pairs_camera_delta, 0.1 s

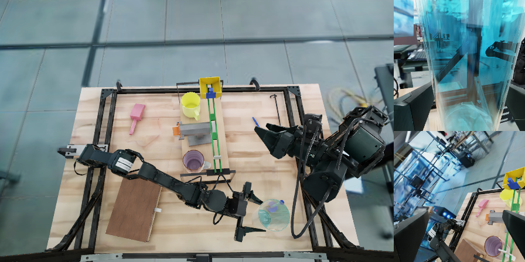R 174 -6 611, -75 -46 46, 57 -12 81, 80. L 218 282 775, 97 22 -11, -25 89 -39, 72. Camera 1036, -2 -40 -92

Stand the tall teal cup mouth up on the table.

R: position x=+0 y=+0 z=+0 rotation rx=-0.1 ry=+0.0 rz=+0.1 grip=+1 | L: position x=+6 y=+16 z=+29 rotation rx=-0.4 ry=+0.0 rz=-0.2 grip=-41
